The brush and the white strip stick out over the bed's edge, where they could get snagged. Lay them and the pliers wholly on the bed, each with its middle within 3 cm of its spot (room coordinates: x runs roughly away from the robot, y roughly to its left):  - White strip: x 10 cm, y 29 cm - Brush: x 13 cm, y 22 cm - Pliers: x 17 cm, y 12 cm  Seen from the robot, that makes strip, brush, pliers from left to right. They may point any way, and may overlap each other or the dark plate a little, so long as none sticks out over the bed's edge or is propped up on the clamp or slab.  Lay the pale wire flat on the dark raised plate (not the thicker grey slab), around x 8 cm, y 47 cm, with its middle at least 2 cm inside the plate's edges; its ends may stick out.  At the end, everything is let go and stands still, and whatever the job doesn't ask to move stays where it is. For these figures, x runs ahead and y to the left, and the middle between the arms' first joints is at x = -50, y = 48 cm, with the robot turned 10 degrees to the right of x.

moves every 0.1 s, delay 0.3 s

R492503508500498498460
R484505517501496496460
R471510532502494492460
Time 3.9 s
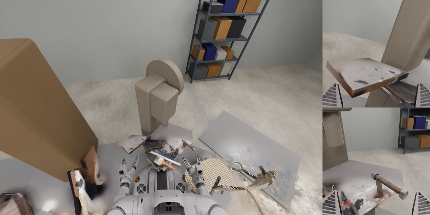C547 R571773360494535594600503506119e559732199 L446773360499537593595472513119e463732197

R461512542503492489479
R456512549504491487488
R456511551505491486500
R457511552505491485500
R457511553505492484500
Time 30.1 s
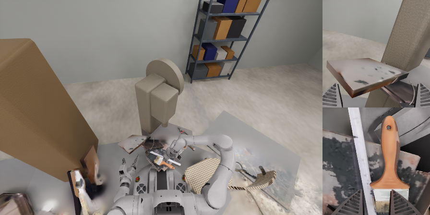C547 R519803367479597513451501413042e608689340 L446773360499537593595472513119e463732197

R503508494
R500503497
hold
hold
hold
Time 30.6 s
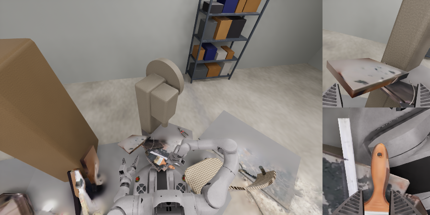C547 R524807359479597511457500410042e614693336 L446773360499537593595472513119e463732197

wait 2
R497504500
R495508499
R495512499
R497514500
R499512500
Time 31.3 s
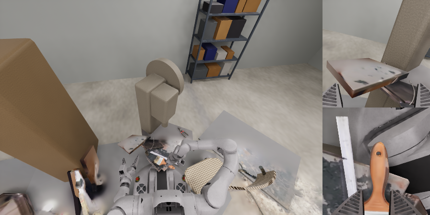C547 R523808359478597511457500410042e614694336 L446773360499537593595472513119e463732197

R499509500
R499506500
R500504500
hold
hold
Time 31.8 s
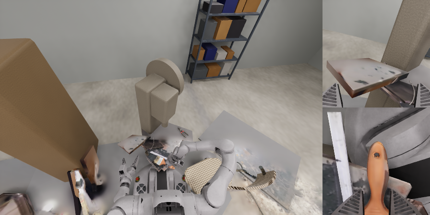C547 R522813359478597511457500410042e612697337 L446773360499537593595472513119e463732197

hold
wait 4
R499500500500500500460
R499500500500500500460
R500500500500500500473
R500500500500500500473
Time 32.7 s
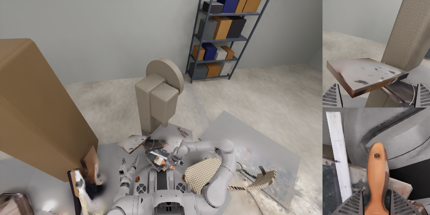C547 R522814359478597511457500410035e612698337 L446773360499537593595472513119e463732197

R500500500500500500473
R500492500
R500484500
R500476500
R501473501
R501478501
R501484500
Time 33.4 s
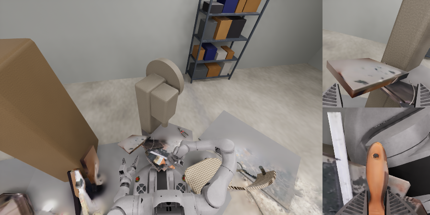C547 R522810358478597511457500410028e612696337 L446773360499537593595472513119e463732197

R500491499
R500495499
R500498499e502503498
R500498498e502503498
R502500496
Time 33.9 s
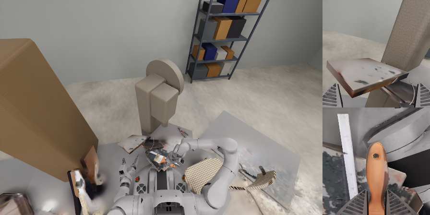C547 R522803359478597511457501410028e613691336 L446773360499537593595472513119e463732197

R501499498
hold
hold
hold
hold
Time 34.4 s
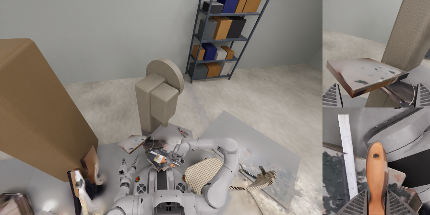C547 R523802359478597511457501410028e613692336 L446773360499537593595472513119e463732197

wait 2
R504501512500501500490
R509501524500502500490
R517500545501510500490
R522500557501517500490
R522500559501523500490
R521500557500526500490e496510503
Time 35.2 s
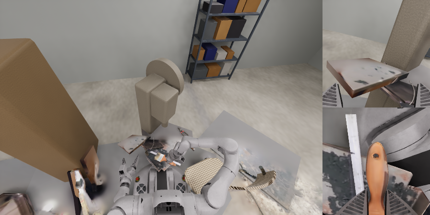C547 R525802365479597511454500411028e614692336 L446773360499537593595472513119e463732197

R520500556501528500490e493511505
R522504552500529500490
R521502556500528500490
R522502559501526500490
R524504561501520499490
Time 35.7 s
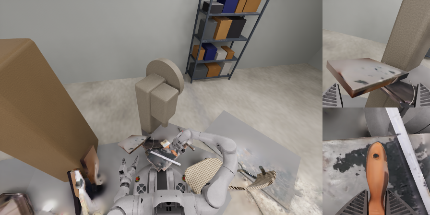C547 R536802395486597520418500443028e610695338 L446773360499537593595472513119e463732197

R524507561501514499490
R518516548500506500490e469521514
R513525537e469525511
R510530516
R504524506
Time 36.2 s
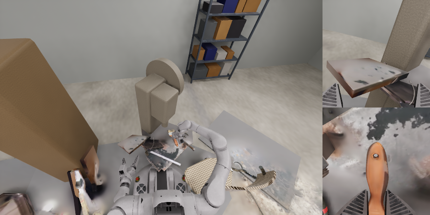C547 R546803422493597524404500470028e602698343 L446773360499537593595472513119e463732197

R503514502
R503507502
R503503503501500499516
R503502503501500499516
R504501503501500499515
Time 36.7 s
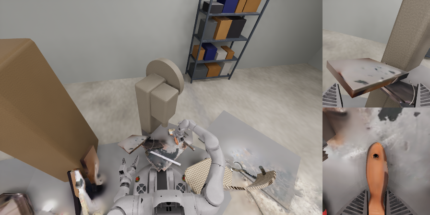C547 R548813428492597523404499471028e594706346 L446773360499537593595472513119e463732197

R504501503
R504501503
R504501503
R502501502
R502501501
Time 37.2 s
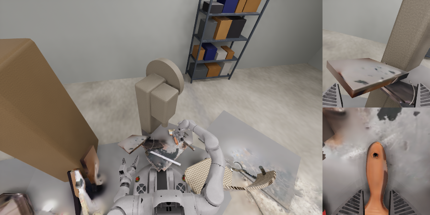C547 R548813428492597523404499471041e594706346 L446773360499537593595472513119e463732197

hold
hold
hold
hold
R500488497
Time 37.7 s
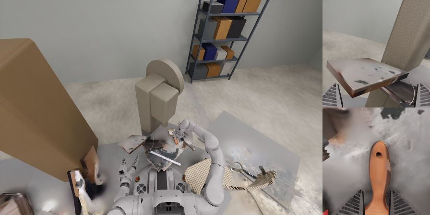C547 R548813429493597524404500471041e595705345 L446773360499537593595472513119e463732197

R499477494
R496469473500495501495
R495469454500490501495
R496479446500483501500
R497488445500478501500
R499495444499474501500e532502475
R499497445499472501500e528505476
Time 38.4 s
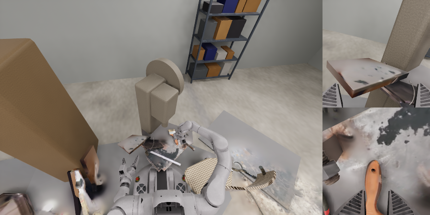C547 R548804416492597523408501460036e606700341 L446773360499537593595472513119e463732197

R500502443498472500500
R498500443499473500500
R498498443500476500500
R499500441499478500500
R500507449499485500500
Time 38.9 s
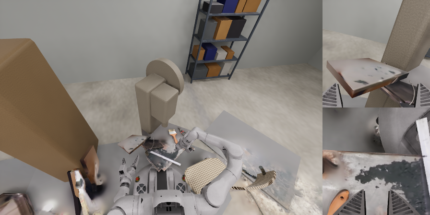C547 R547803389481597516437501422036e620699329 L446773360499537593595472513119e463732197

R500512458499492500500
R499515475500497500500
R499515488
R499509496
R500503498
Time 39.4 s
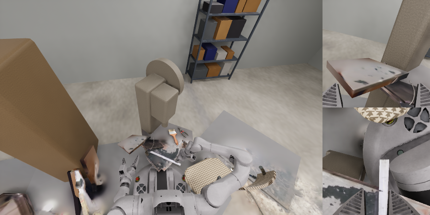C547 R547806365478597510461501408036e629701319 L446773360499537593595472513119e463732197

hold
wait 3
R501506498
R502511496500501500500
R502512495
R502511496499501501500
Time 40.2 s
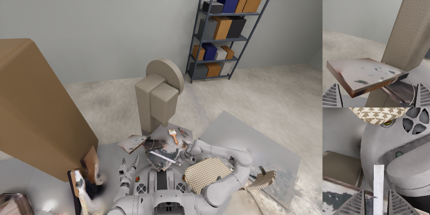C547 R547810363478597510461501408036e629703318 L446773360499537593595472513119e463732197

R501508499
R501506499
R500504500
R500502500
hold
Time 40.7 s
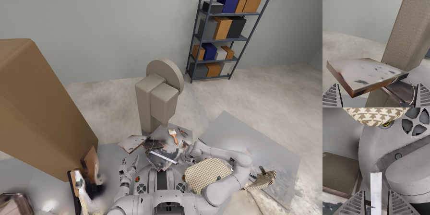C547 R548814362477597510460500408036e630705316 L446773360499537593595472513119e463732197

hold
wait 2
R500500501500500500464
R500500500500500500464
R500500500500500500484
R500500500500500500485
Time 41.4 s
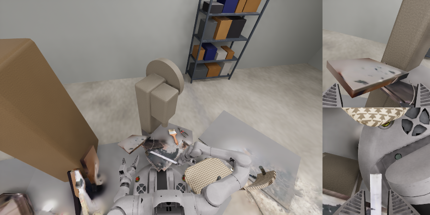C547 R548815362477597510460500408027e630705316 L446773360499537593595472513119e463732197

R500500500500500500485
R500492500
R500484500
R500476499
R500473499
R500478500
R500484500
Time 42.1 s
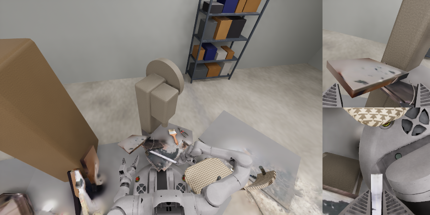C547 R548812362477597510460500408016e630704316 L446773360499537593595472513119e463732197

R500491499
R500495499
R499497499
R499498499
R500498498
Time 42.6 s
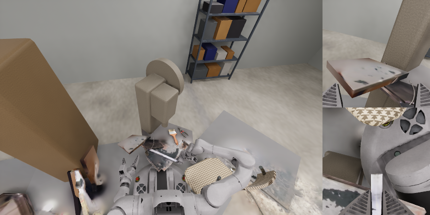C547 R548804362477597510460501408016e631701316 L446773360499537593595472513119e463732197

hold
hold
hold
hold
hold
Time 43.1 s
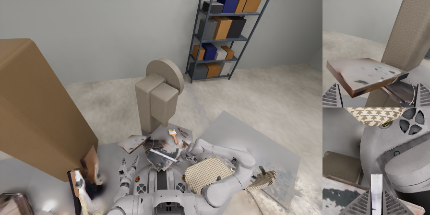C547 R548804362477597510460500408016e630700317 L446773360499537593595472513119e463732197

R499500511500504500490
R498500522500507500490
R498501533501518499490
R496501536501527500490
R498502537501531500490
R498502537501533500490
R499506538500531499490
R498508540500530499490
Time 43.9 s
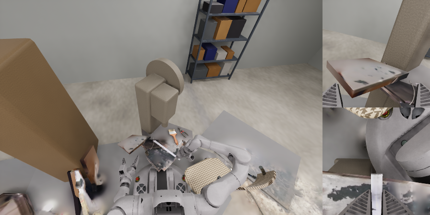C547 R547803374481597516435500424016e626701322 L446773360499537593595472513119e463732197

R498517537500519499490
R498525532500508499490
R499525519e488518508
R501521509e494517502
R503517499
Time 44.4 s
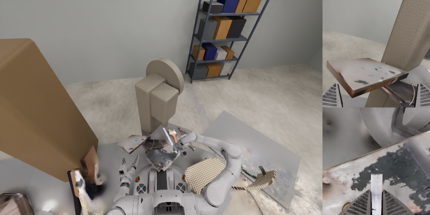C547 R545807392490597522408500461016e619702330 L446773360499537593595472513119e463732197

R502510500
R502504502501500500520
R503503502501500500520
R502502502501500499518
R502502502
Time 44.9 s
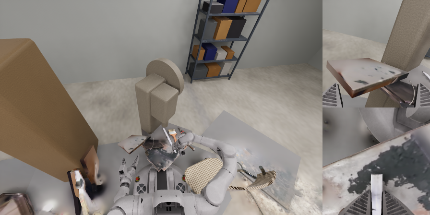C547 R544813395491597522408500462017e616707333 L446773360499537593595472513119e463732197

R502502502
R502502502
R502502501
hold
hold
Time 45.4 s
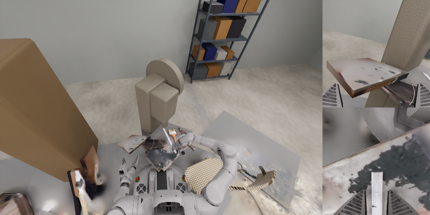C547 R544814395491597523408500462034e616707332 L446773360499537593595472513119e463732197

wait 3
R500488499
R500476499
R498454501503501502500
R497439504507502504500
R497435510512503506500
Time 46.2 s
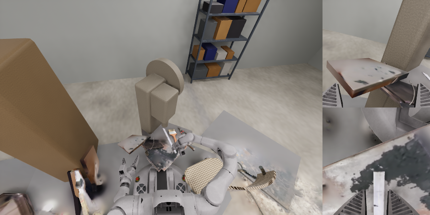C547 R545812395492597523408502462034e617706332 L446773360499537593595472513119e463732197

R496437516516504507500e523494474
R496447518514504505500e515498482
R499461514509503503500
R498472512504501502500
R497478510
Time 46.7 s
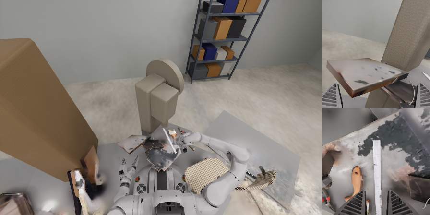C547 R543784400486590540406501465034e624700325 L446773360499537593595472513119e463732197

R498488505
R498494501
R499497499
R499498499
R499498499
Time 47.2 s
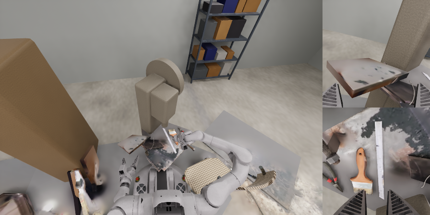C547 R542774404485588546406501467034e626697324 L446773360499537593595472513119e463732197

R499498499
R499498500
hold
hold
hold
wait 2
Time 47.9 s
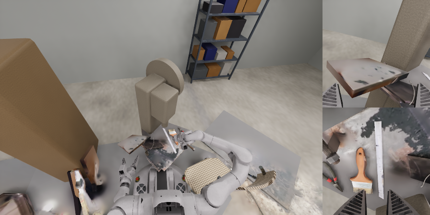C547 R542773404485588546406501467034e625697324 L446773360499537593595472513119e463732197

hold
hold
hold
hold
hold
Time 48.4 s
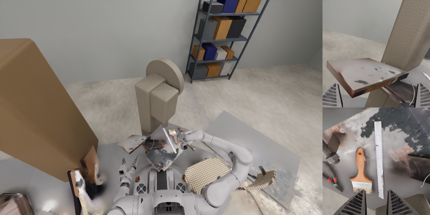C547 R542773404485588546406501467034e625697324 L446773360499537593595472513119e463732197

hold
hold
hold
hold
hold
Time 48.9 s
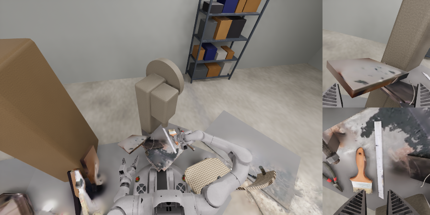C547 R542773404485588546406501467034e625697324 L446773360499537593595472513119e463732197

done
